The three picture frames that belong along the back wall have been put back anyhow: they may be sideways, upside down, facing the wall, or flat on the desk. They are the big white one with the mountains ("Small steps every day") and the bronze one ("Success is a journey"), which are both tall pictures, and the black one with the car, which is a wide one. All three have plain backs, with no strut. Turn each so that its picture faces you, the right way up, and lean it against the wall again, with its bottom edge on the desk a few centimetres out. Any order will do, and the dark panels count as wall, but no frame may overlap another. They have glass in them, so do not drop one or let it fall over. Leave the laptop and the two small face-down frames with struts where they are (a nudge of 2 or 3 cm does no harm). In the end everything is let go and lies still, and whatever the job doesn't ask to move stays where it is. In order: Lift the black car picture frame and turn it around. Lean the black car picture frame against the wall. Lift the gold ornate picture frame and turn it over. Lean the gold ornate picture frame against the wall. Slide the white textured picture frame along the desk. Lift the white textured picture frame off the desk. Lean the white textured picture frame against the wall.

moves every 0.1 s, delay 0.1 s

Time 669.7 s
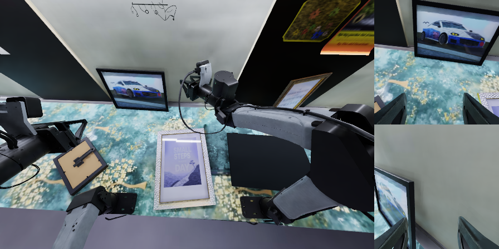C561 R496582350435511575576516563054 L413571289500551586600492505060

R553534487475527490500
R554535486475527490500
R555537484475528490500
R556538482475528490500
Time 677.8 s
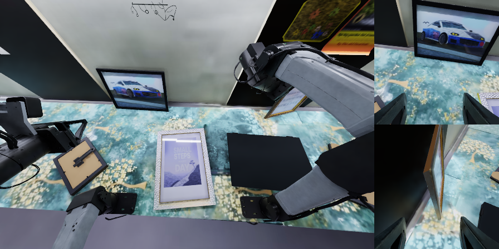C561 R589581335580551530539493408059 L413571289500551586600492505060

R524488508494499499500
R525496510496498500500
R524508511496497501500
R524518511496497501500
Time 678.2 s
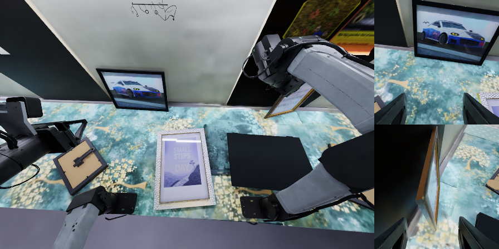C561 R598578337582550527537490407056 L413571289500551586600492505060

R523520511497496502500
R522517513499496502500
R521515513500496503500
R513508511501496503500
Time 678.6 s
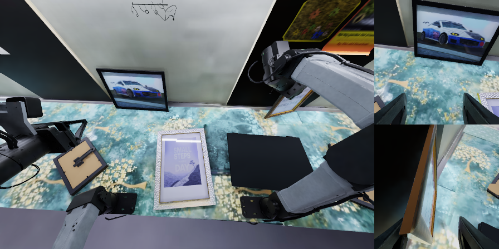C561 R607585339583551524536486408056 L413571289500551586600492505060

R510507510501496503500
R508508510500496503500
R505508507500496503500
R503506502500499502489
